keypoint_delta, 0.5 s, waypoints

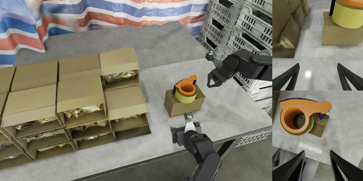R 344 562 578, -17 96 24, 81 0 58, 53. L 190 690 429, -22 53 82, 97 0 26, 78. Camera 800, -1 73 69, 100 1 0

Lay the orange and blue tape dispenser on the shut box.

R521491496496499499503499506 L500500500504500501496500499
